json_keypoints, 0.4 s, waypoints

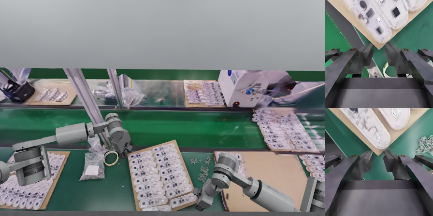R 267 -181 29, 1 2 -100, 89 -46 0, 25. L 514 217 35, -1 -2 -100, -90 44 0, 27. Base. Camera 108 0 918, 66 1 -75, 0 -100 -1
{"right": {"points": [266.0, -183.6, 149.0, 247.1, -170.3, 29.1, 286.9, -190.9, 28.9]}, "left": {"points": [514.9, 219.6, 154.5, 492.7, 227.7, 34.6, 534.5, 206.9, 34.5]}, "base": [0.0, 0.0, 0.000]}

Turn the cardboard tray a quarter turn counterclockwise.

{"right": {"points": [367.5, -215.7, 149.2, 346.7, -212.6, 29.3, 387.1, -213.1, 29.1]}, "left": {"points": [407.5, 255.6, 150.8, 387.4, 253.4, 30.7, 429.4, 253.7, 31.0]}, "base": [-0.2, 0.2, 0.000]}
